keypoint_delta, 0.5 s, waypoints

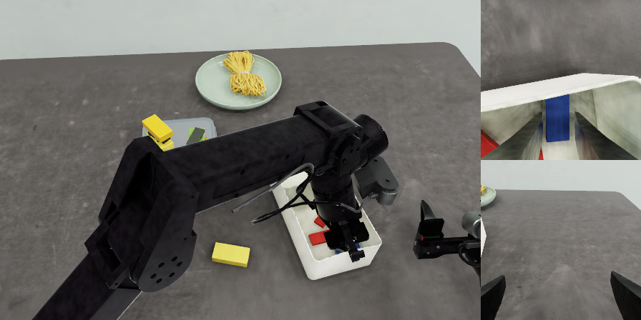R 318 499 340, -3 28 96, 100 -4 4, 88. L 169 587 330, 30 94 -15, 10 -18 -98, 26. Camera 609, 0 76 65, 100 0 0

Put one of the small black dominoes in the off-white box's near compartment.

L457438516508502516501499506
